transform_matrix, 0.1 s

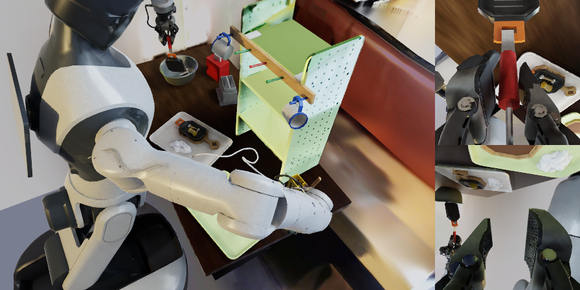R 334 -287 132, -19 73 -66, -93 -35 -12, 30. L 374 465 277, 4 3 -100, 82 -57 2, 15. Camera -40 -735 1077, 31 57 -76, 88 -47 0
right matrix: 0.318 -0.930 -0.187 0.334 -0.591 -0.348 0.728 -0.287 -0.742 -0.121 -0.660 0.132; gripper: 0.030
left matrix: 0.568 0.822 0.044 0.374 0.822 -0.569 0.026 0.465 0.047 0.021 -0.999 0.277; gripper: 0.015

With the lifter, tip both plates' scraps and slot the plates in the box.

right matrix: 0.318 -0.930 -0.186 0.334 -0.592 -0.348 0.727 -0.287 -0.740 -0.120 -0.661 0.132
left matrix: 0.479 0.878 -0.007 0.395 0.875 -0.478 -0.071 0.479 -0.066 0.028 -0.997 0.284; gripper: 0.000
